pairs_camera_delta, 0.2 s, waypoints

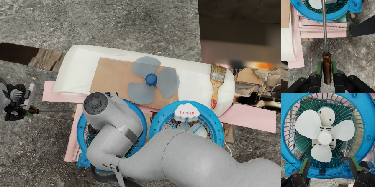R -107 151 1099, 4 37 93, 100 -10 -1, 80. L -397 62 1038, 30 41 86, -12 91 -39, 19. Camera 1261, 0 -40 -92

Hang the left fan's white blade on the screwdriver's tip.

R: position x=-9 y=+6 z=+21 rotation rx=-0.1 ry=-1.1 rz=+0.8 grip=+1 | L: position x=+0 y=+0 z=+0 grip=-19
